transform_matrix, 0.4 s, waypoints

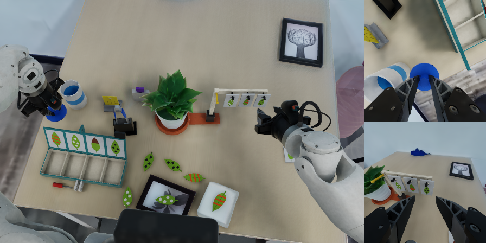R 465 -214 182, 74 30 -60, 33 -94 -6, 45. L 444 445 81, 1 0 -100, -86 51 -1, 22. Camera 20 -25 988, 43 6 -90, 13 -99 0
right matrix: 0.578 0.334 0.744 0.465 0.155 -0.941 0.302 -0.214 0.801 -0.059 -0.596 0.182; gripper: 0.045
left matrix: -0.506 -0.863 0.007 0.444 -0.863 0.506 -0.002 0.445 -0.002 -0.007 -1.000 0.081; gripper: 0.022

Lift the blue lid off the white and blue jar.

right matrix: 0.578 0.335 0.744 0.466 0.156 -0.941 0.302 -0.214 0.801 -0.058 -0.596 0.183; gripper: 0.044
left matrix: -0.505 -0.863 0.000 0.443 -0.863 0.505 0.002 0.443 -0.002 0.001 -1.000 0.061; gripper: 0.000
